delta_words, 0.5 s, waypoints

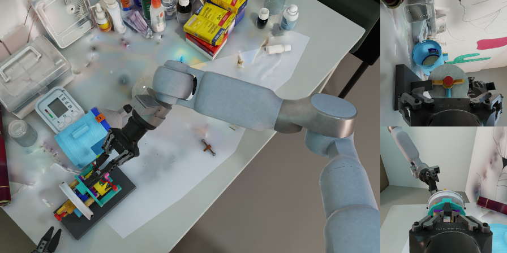R -224 1098 292, -65 49 -59, -67 -1 74, 17. L -330 1162 168, 37 -5 93, 9 -99 -9, 101. Camera 1280, 0 94 35, 100 0 0

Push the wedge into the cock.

R right 1 down 8 tipaway 0 close 17 L right 0 open 1
